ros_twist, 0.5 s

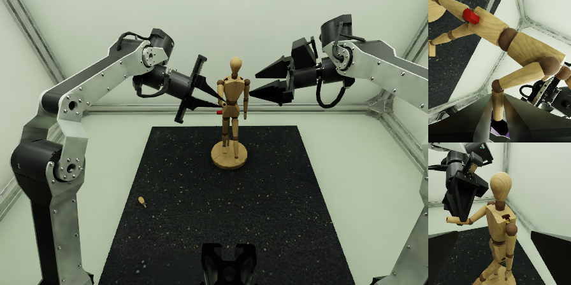R 442 -79 310, 25 90 -34, 96 -27 0, 88. L 402 15 281, -2 -90 -44, 52 -39 76, 13. Camera -44 9 591, 70 4 -71, 3 -100 -3

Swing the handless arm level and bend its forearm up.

right_twist: {linear: {x: 0.000, y: 0.000, z: 0.000}, angular: {x: 0.00, y: 0.00, z: 0.00}}
right_gripper: {position: 0.087}
left_twist: {linear: {x: 0.001, y: -0.005, z: 0.025}, angular: {x: -0.09, y: 0.66, z: 0.11}}
left_gripper: {position: 0.000}
